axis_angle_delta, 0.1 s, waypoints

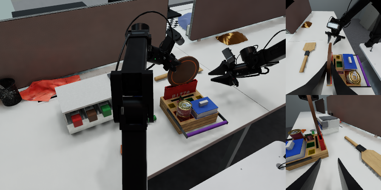R 407 -260 105, 44 86 -28, 89 -45 0, 43. L 420 -71 221, -8 -88 -46, -100 9 -1, 8. Camera -113 349 631, 68 -35 -65, -45 -89 0

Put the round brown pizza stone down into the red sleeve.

right position: -0.1 0.0 0.0; rotation: -0.84 -0.54 0.08 0.8; gripper: 4.4
left position: 0.2 -0.1 -1.8; rotation: 0.95 0.08 0.29 1.9; gripper: 0.0
